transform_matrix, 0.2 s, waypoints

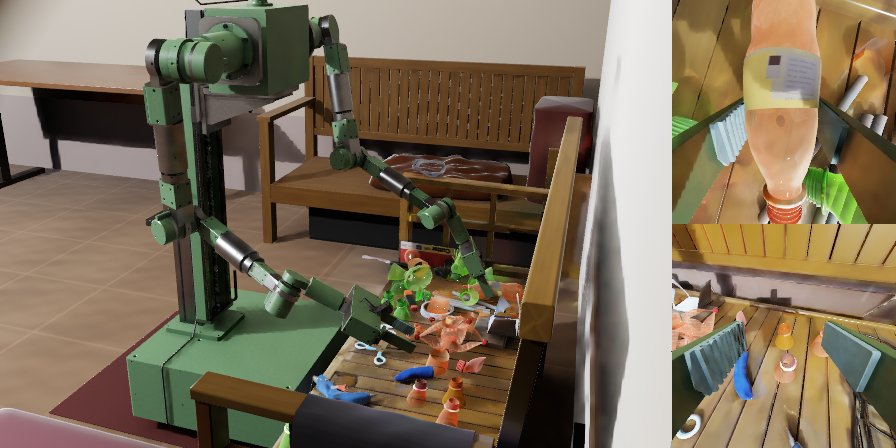R 571 -338 160, 85 24 -48, 26 -96 -1, 68. L 672 249 28, 47 4 -88, 22 -97 7, 50. Base. Camera 870 -1656 916, -31 89 -34, 94 33 0
right matrix: 0.460 0.265 0.848 0.571 0.119 -0.964 0.236 -0.338 0.880 -0.007 -0.475 0.160; gripper: 0.068
left matrix: 0.856 0.222 0.467 0.672 0.228 -0.973 0.044 0.249 0.464 0.069 -0.883 0.028; gripper: 0.050
base: 0.000 0.000 0.000

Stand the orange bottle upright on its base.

right matrix: 0.458 0.263 0.849 0.572 0.123 -0.965 0.232 -0.338 0.881 -0.002 -0.474 0.161
left matrix: 0.856 0.221 0.467 0.664 0.228 -0.973 0.043 0.253 0.464 0.070 -0.883 0.108; gripper: 0.045
base: 0.000 0.000 -0.001
